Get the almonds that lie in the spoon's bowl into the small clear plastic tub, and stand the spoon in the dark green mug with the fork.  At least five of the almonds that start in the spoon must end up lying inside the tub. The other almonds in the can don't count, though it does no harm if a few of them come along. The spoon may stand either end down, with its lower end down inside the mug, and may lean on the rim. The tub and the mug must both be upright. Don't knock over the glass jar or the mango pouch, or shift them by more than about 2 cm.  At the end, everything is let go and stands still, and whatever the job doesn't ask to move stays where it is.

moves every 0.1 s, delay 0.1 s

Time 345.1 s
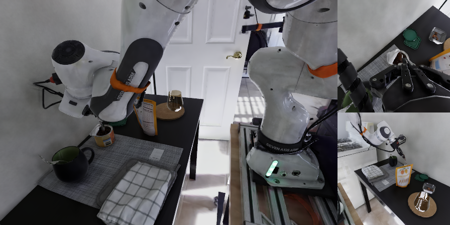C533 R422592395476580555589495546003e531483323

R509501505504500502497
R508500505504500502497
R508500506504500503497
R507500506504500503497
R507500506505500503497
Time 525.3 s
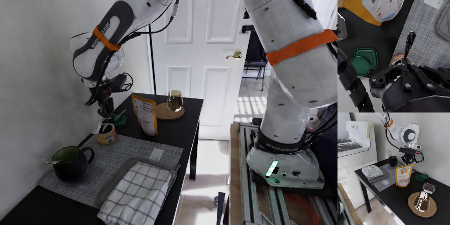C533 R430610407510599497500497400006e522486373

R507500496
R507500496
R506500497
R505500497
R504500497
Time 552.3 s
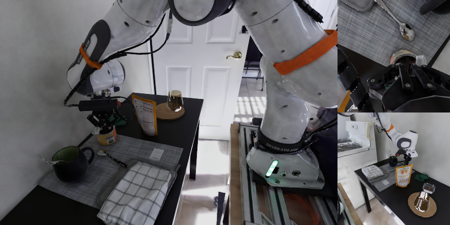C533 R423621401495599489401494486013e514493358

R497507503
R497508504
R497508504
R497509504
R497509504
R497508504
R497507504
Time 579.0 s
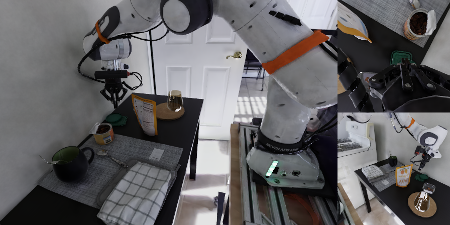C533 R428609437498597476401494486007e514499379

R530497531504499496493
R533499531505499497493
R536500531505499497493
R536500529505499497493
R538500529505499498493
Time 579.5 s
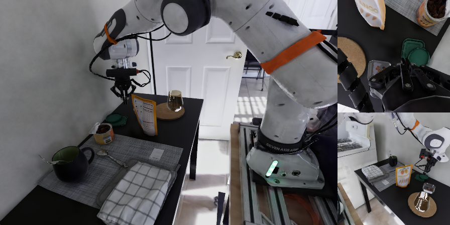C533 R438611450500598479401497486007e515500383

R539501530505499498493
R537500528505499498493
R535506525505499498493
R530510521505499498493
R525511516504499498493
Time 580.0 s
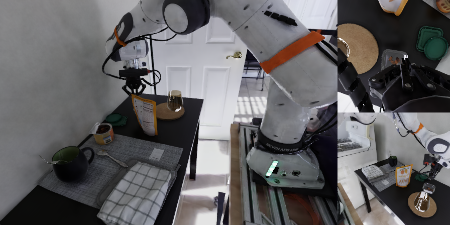C533 R449615461501598483401498486007e516500386

R518514510503499498493e503498504
R512513505503499498493
R507512502
R505509500
R504505500
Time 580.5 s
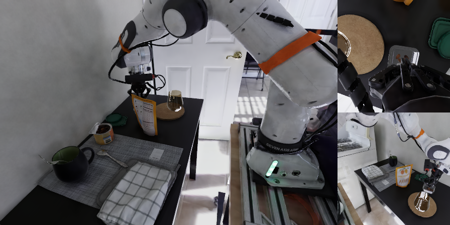C533 R454623464502599484401500486007e516503388

R504502500
R504501501
R503500501
R503501501
R502499501
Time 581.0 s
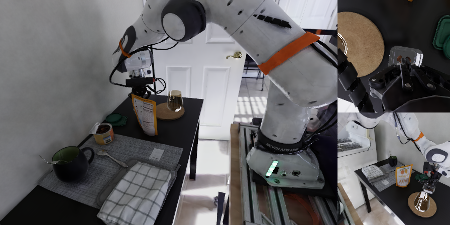C533 R454628464503599485401501485007e515505389

R502497500
R501494500
R501492501
R501491501
R501491501
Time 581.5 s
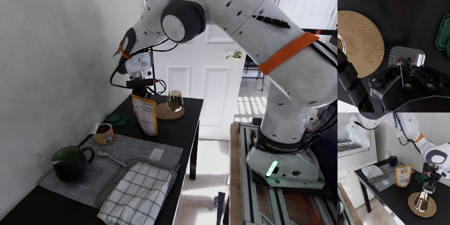C533 R454629464503599485401501485006e514506389

R501492500
R502492499
R502492498
R502494497
R503497496
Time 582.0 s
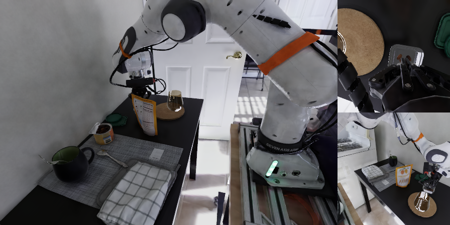C533 R454628465503599487401501484006e515505389

R503499496
R503501497
R501501499
hold
hold
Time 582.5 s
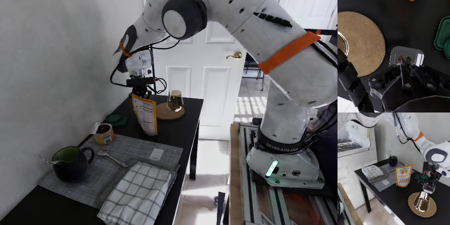C533 R455627464503599486401501484006e515504389

hold
R499503501
R499505501
R499506501500500500514
R500506501
R500505502500500500509
R500504502
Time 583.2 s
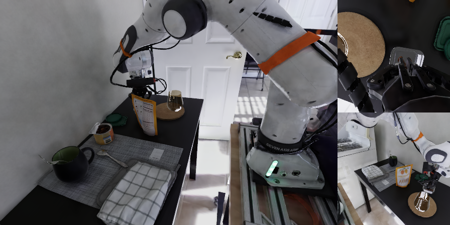C533 R455628464503599485401501484017e515504389

R499504503
R499504502
R499504502
R499504502
R499504502
R499503502
R499502502
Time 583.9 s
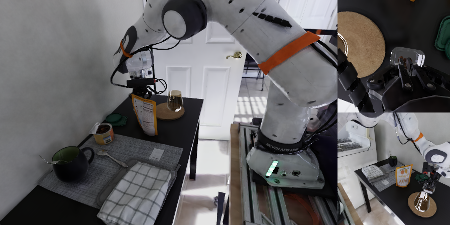C533 R455628464503599486401501485015e515504389

R498501502
R498500502
R497499502
R498499501
hold
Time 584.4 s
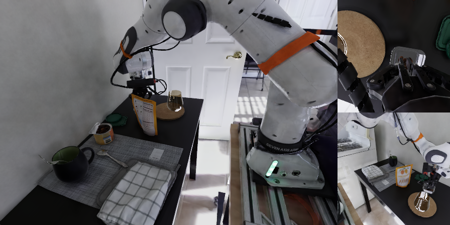C533 R455629464503599486401501484015e515504389

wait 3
R500495500
R500491500
R500479499
R500467497
R495457487501498500514
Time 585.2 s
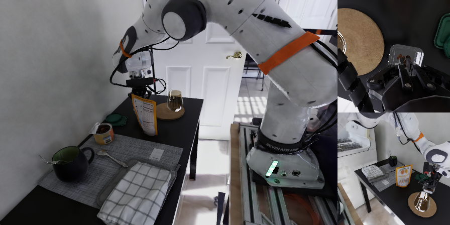C533 R454627466502599487401500484015e515504389

R489450478502497500514
R484453467503495499512
R483460459504494499500
R488470460504495498500
R489476460504496498500
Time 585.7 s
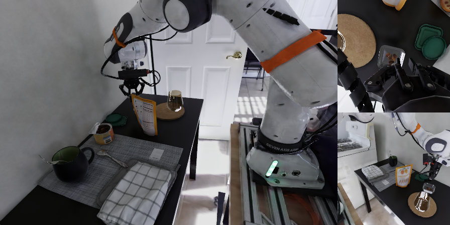C533 R444613460500599490403498477030e516498384

R488479462505496498500
R488481465506496499500
R488481463507495500500
R488481460507495500500
R492482462506495500500
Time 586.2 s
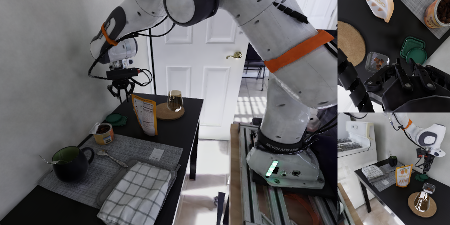C533 R435608447500600495406499467030e516494376

R495483459507494501500
R498484457507494502500
R502486458507494502500
R506487454507494502500
R508489451507493502500
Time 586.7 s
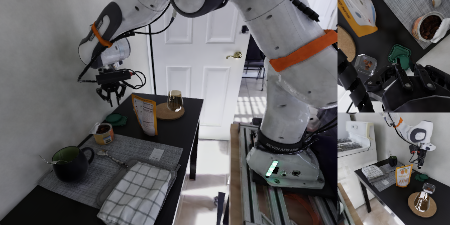C533 R427604433497600502410499457030e518489367

R510490452507493503500
R512490450507492503500
R513490449507492503500
R513490452506492503500
R516492451506492504500e531472484
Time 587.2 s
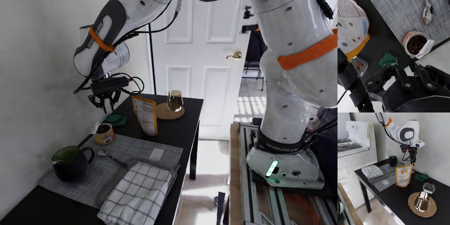C533 R425603416493599511416500445030e522483358

R518494450506492505500
R520495454505493505500
R524498451505492506500
R527500450505492506500
R529501454505493506500
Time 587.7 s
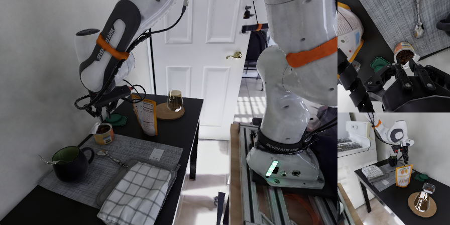C533 R426603401486597518424501435030e528478352

R533502454505493506500
R535503455504493507500
R535504456504493507500
R536506455503493507500
R536508454503493507500
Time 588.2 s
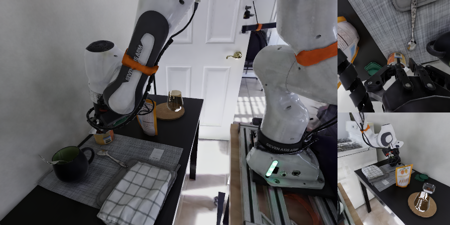C533 R432606386476594524432502427030e534474345

R534508457503493507500
R533512458503493507500
R529515463502494507500
R525518469502495506500
R519515480502497504500
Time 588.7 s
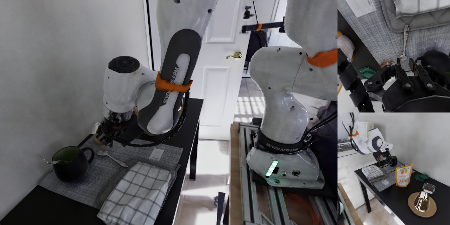C533 R441610371466590526440500420030e538474336

R515515487502498503500
R511514491502499503500
R509513493501499503500
R509512493501500503500
R509511493
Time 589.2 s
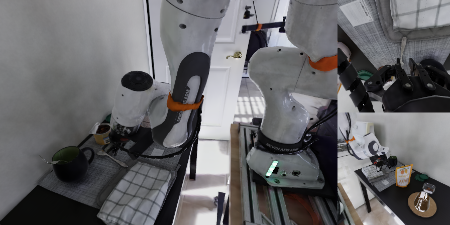C533 R444616367462588528443501418030e536477328

R508510492500500503500
R508509492
R508510492
R508510492
R508508492
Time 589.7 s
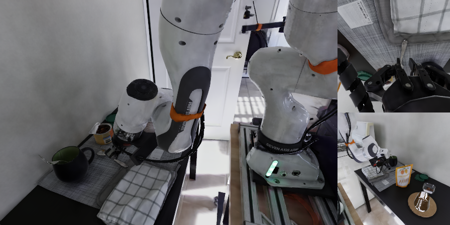C533 R445620366460587529445502417030e534481324

R507505493
R506502494498501502500
R506501494498501502500
R506501494498501502500
R507501495
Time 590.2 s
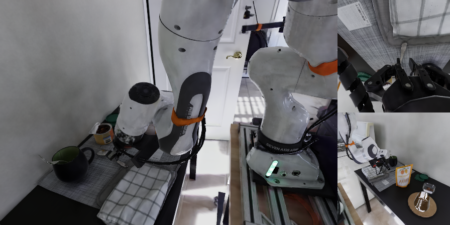C533 R445621366459586529445502417030e533482322

R505501496
R503500497
R501499499
hold
hold
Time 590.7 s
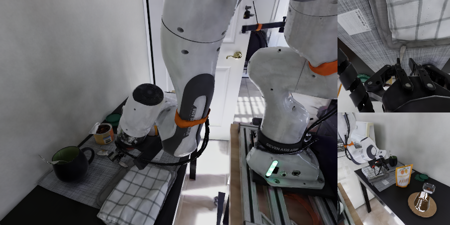C533 R447621364458586528444500417030e533483322

hold
R497506503
R494513505
R493516506
R491519507500500500495
R489518507500500500495
R488516506
R488515505
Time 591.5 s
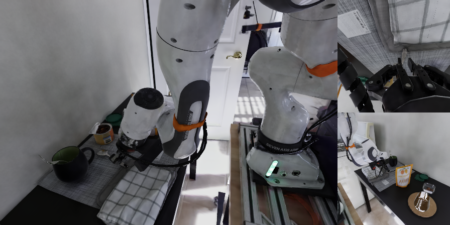C533 R446625366459587528444500417024e530485322

R488513504
R489513503
R489513503
R490511503
R492509503
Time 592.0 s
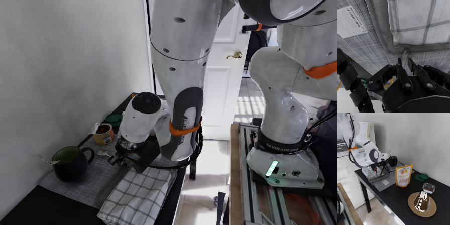C533 R444629367458587528444500417024e526488322

R493507502
R494506501
R494505500
R494505500
R495504501
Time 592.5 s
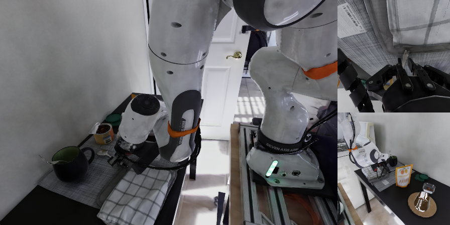C533 R444630367458586528444500417024e525489322

R497503501
R499502501
hold
hold
hold
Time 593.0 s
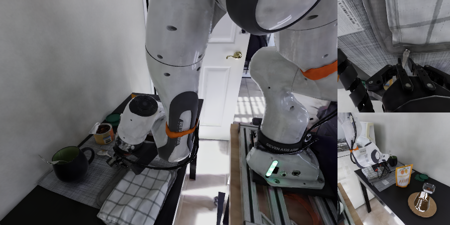C533 R442631368458587528444500417024e524490323

hold
R501500499
hold
R501501499
R501502500
R501502500
R501502500
R500503501
R500503501
R500502501
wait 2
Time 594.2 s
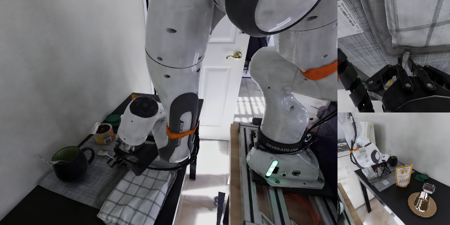C533 R443632367459587528444500417024e524491323

hold
R499500501500500500475
R499500500500500500475
R500500500500500500478
R500500500500500500488
R500500500500500500488
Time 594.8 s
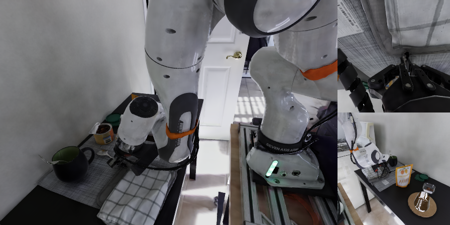C533 R443632367458587528444499417012e524490324

R500500500500500500488
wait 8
R500495500
R500491500
R502478502499498497490
R504466504498496495490
R508453508496492490490
R512442511494488486490
R516440512492486484490
R514445509493488488490
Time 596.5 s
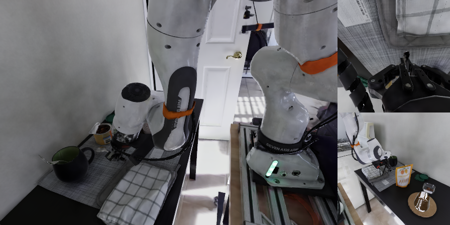C533 R443625369465591523449502414012e528482335

R516443510493485487490
R520447508493483484490
R523450506492480481490
R519451506493478481490
R515454505495477483490
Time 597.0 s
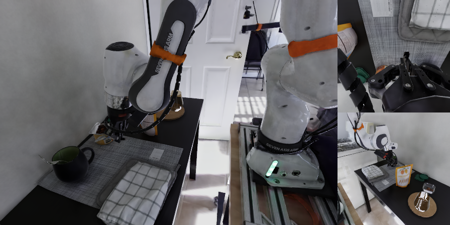C533 R446607375479597509465502406012e543468358

R509463502498475485490
R504470500499474487490
R500476500501474488490
R498479501501473488490
R496479502502473489490
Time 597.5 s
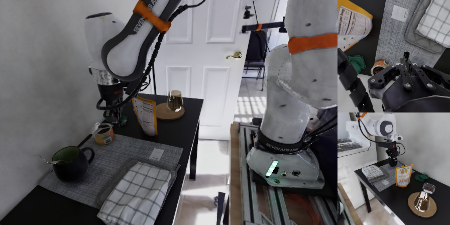C533 R446593378493600505495505400012e549465359

R494480505503472489490
R493481507504472489490
R492483508505472488490
R491483508505472488490
R490483508505472488490
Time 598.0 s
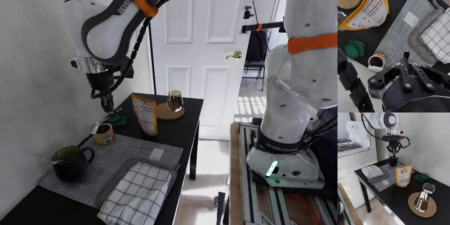C533 R443584380502600509528508404012e548466359

R490483508505472489490
R490483508505472489490
R491482508505472489490
R491482508505473488490
R489482506505473489490
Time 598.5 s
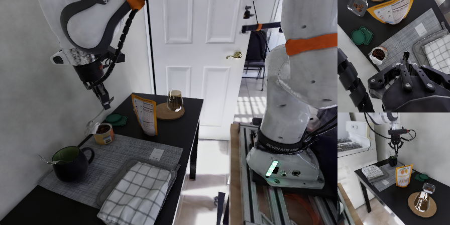C533 R439577384508598517559509420012e544467359

R488484504505473489490
R484488499506472491490
R482491494507472492490
R479495487507472493490
R478498482508472494490
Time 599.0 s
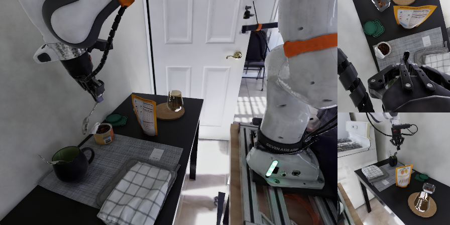C533 R432571385508596526583508445012e541469358

R476499479508472494490
R475500479508472495490
R473500479508471496490
R472500480508471497490
R471501481508471497490
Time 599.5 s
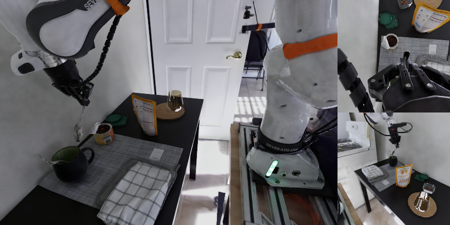C533 R423570377501593537597508477012e537471356

R471501480508472497490
R471501480508472497490
R472501480508473498490
R480501485506479498490
R483501487505482498490
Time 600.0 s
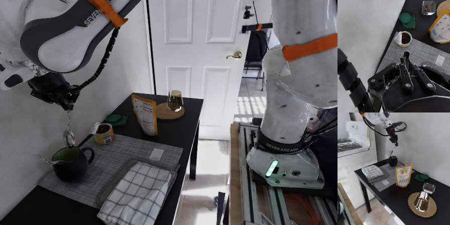C533 R413569370489590543599507510012e534473353

R484501488505483498490
R484501488505484498490
R486502488505486498490
R488503489504488498490
R489503490504489498490
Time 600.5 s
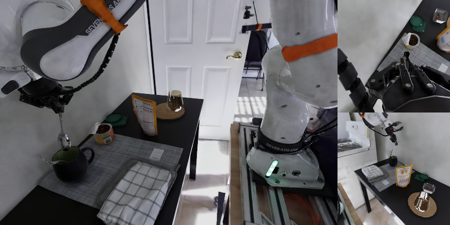C533 R408569367482588544596505528012e532474353

R490503491503489499490
R490504491503489499490
R491504492503490499490
R495504493503493499490
R497503494503495499490
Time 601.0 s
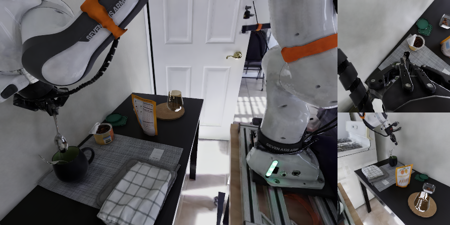C533 R404570365478587544592504538012e531475352

R498502495502496499490
R499502496502497499490
R499502496502497499490
R499502496502498499490
R500502497
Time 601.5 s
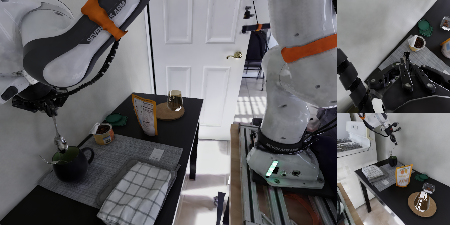C533 R404570364477586545591504540012e531475352

hold
hold
R500499503
R500499502
hold
